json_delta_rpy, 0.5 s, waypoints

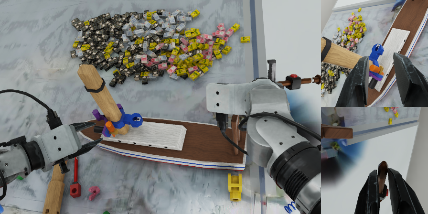R 380 -223 209, 74 2 -67, 67 0 74, 10. L 277 85 209, 65 -58 -49, -75 -39 -54, 25. Camera 0 -198 717, 53 25 -81, 14 -97 -21

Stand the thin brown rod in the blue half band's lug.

{"right": {"position": {"x": 1.4, "y": 106.3, "z": 22.0}, "rotation": {"roll": 34.2, "pitch": 10.0, "yaw": -2.1}, "grip": 0.00}, "left": {"position": {"x": -0.4, "y": -26.6, "z": 13.5}, "rotation": {"roll": -16.6, "pitch": 6.6, "yaw": 9.6}, "grip": 0.32}}
